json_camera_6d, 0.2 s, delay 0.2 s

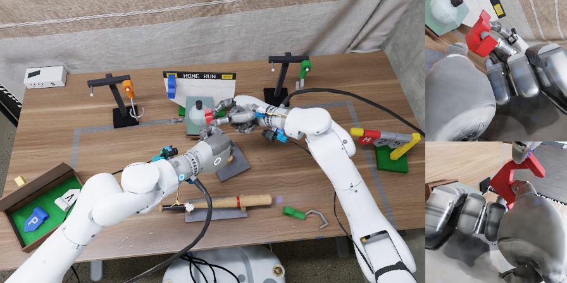R 0 -58 898, -88 43 21, 3 48 -88, 21, tips -47 -144 238, -45 -174 238, -21 -138 141, 0 -139 138, 20 -145 131. L 0 -10 861, -9 -57 82, 97 -22 -5, 39, tips -54 137 236, -52 184 236, -21 140 139, 0 142 135, 20 148 127. Camera 1030, 0 -47 -88
{"right": {"position": [0.000, -0.058, 0.898], "rotation": [0.482, 0.764, 0.429, 0.026, 0.476, -0.879], "gripper": 0.021, "thumb": [-0.047, -0.144, 0.238], "index": [-0.045, -0.174, 0.238], "middle": [-0.021, -0.138, 0.141], "ring": [0.000, -0.139, 0.138], "little": [0.020, -0.145, 0.131]}, "left": {"position": [0.000, -0.010, 0.861], "rotation": [-0.211, -0.790, -0.575, 0.974, -0.222, -0.053], "gripper": 0.039, "thumb": [-0.054, 0.137, 0.236], "index": [-0.052, 0.184, 0.236], "middle": [-0.021, 0.140, 0.139], "ring": [0.000, 0.142, 0.135], "little": [0.020, 0.148, 0.127]}}

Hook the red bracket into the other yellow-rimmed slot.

{"right": {"position": [-0.001, -0.058, 0.897], "rotation": [0.481, 0.765, 0.429, 0.025, 0.477, -0.879], "gripper": 0.000, "thumb": [-0.047, -0.144, 0.238], "index": [-0.045, -0.174, 0.238], "middle": [-0.021, -0.138, 0.141], "ring": [0.000, -0.139, 0.138], "little": [0.020, -0.145, 0.131]}, "left": {"position": [-0.001, -0.019, 0.870], "rotation": [-0.214, -0.785, -0.581, 0.973, -0.223, -0.057], "gripper": 0.000, "thumb": [-0.049, 0.148, 0.233], "index": [-0.048, 0.174, 0.234], "middle": [-0.021, 0.140, 0.139], "ring": [0.000, 0.142, 0.135], "little": [0.020, 0.148, 0.127]}}
